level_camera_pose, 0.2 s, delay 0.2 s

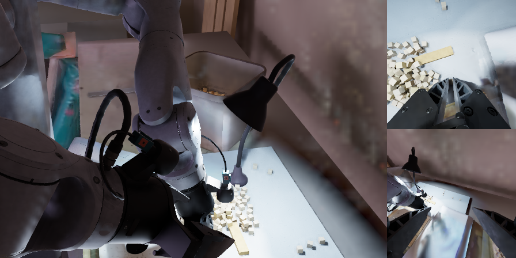R 12 370 416, 66 57 49, 59 1 -81, 82. L 25 641 652, 29 96 -3, -11 0 -99, 8. Camera 655, 0 51 86, 100 0 0
R503592354566557549559501419082 L506660413529596497489500401008

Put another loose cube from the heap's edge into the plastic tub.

L498647420528596496485500401000
